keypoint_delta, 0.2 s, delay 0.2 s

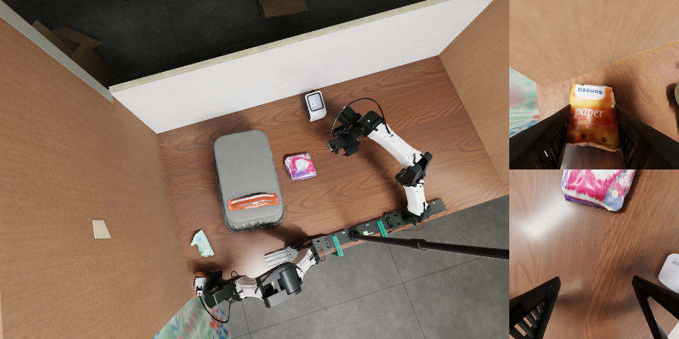R 400 1062 361, -13 99 -7, -49 0 87, 92. L -231 1176 -246, -74 67 8, 10 -1 100, 53. Camera 1190, 0 97 22, 100 0 0

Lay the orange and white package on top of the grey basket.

R500500500502501496498501504 L522409529508500510502505520
